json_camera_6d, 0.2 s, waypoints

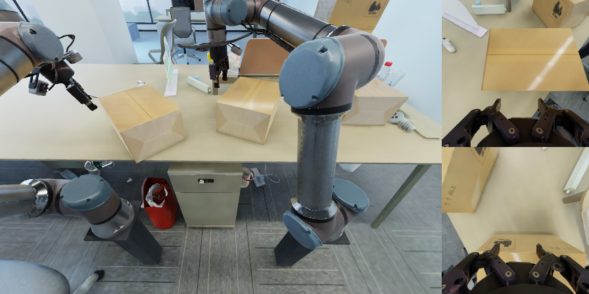R 2 -297 777, 9 75 66, 42 -63 66, 87. L -498 -163 638, 20 58 79, 65 53 -55, 88. Camera 514, 0 -72 -69
{"right": {"position": [0.002, -0.297, 0.777], "rotation": [-0.904, -0.213, 0.371, 0.418, -0.629, 0.656], "gripper": 0.087}, "left": {"position": [-0.498, -0.163, 0.638], "rotation": [0.733, -0.625, 0.270, 0.651, 0.527, -0.547], "gripper": 0.088}}

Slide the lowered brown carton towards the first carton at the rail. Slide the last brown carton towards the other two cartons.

{"right": {"position": [0.003, -0.288, 0.784], "rotation": [-0.903, -0.214, 0.371, 0.418, -0.629, 0.655], "gripper": 0.088}, "left": {"position": [-0.497, -0.156, 0.647], "rotation": [0.733, -0.625, 0.270, 0.651, 0.526, -0.547], "gripper": 0.088}}
